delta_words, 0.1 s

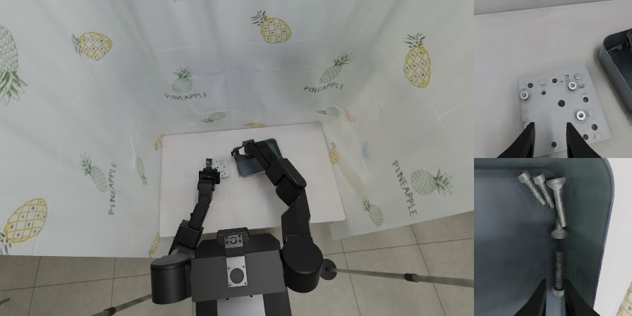R 46 1258 594, -9 91 40, -23 -41 88, 14. L -147 1160 436, 5 67 74, 100 0 -7, 25. Camera 1292, -1 92 40, 100 2 0

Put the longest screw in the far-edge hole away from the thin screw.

R right 1 down 6 away 5 ccw 1 close 1 L open 1
